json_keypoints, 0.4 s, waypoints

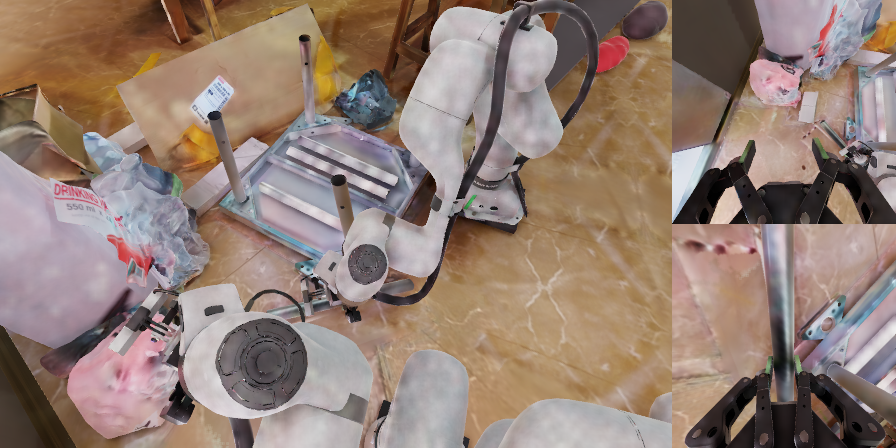R 234 130 82, 17 -15 -97, 60 -77 22, 32. L 351 441 412, 50 0 -87, 0 -100 0, 85. Camera 100 490 1024, 22 -50 -84, -92 -40 0
{"right": {"points": [213.9, 147.6, 198.7, 218.7, 150.1, 76.1, 249.6, 110.0, 87.4]}, "left": {"points": [291.0, 440.6, 516.3, 350.9, 388.0, 412.4, 350.4, 493.0, 412.0]}}

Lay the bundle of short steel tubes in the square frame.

{"right": {"points": [76.9, 90.0, 309.5, 90.0, 84.0, 189.9, 95.6, 64.7, 193.2]}, "left": {"points": [291.0, 440.6, 516.3, 350.9, 387.7, 412.4, 350.4, 493.3, 412.0]}}
